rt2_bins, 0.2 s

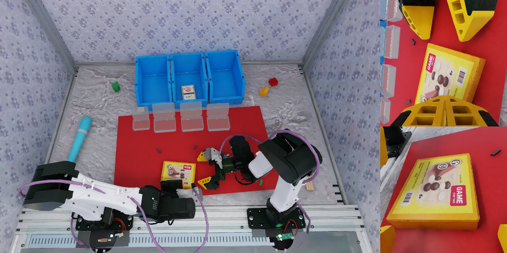R 172 -41 30, -5 94 -33, 99 0 -16, 93. L 102 34 77, 67 -31 -68, -74 -18 -65, 0. Camera -169 -5 950, 50 0 -86, -1 -100 -1

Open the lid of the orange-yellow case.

0 127 128 128 128 128 128 0 128 129 128 128 128 128 255
